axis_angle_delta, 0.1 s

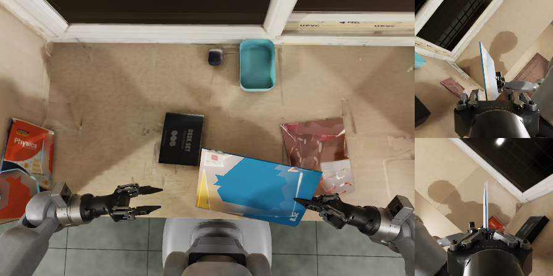R 229 -195 235, 28 96 10, 65 -11 -75, 5. L 222 153 226, 15 -99 5, -75 -8 66, 50. Camera 293 4 905, 12 4 -99, 2 -100 -4

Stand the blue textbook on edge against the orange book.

right position: 0.8 0.9 1.7; rotation: -0.39 -0.44 0.81 7.1; gripper: 0.0
left position: 0.3 -2.7 1.0; rotation: -0.29 0.09 -0.95 4.9; gripper: 4.9
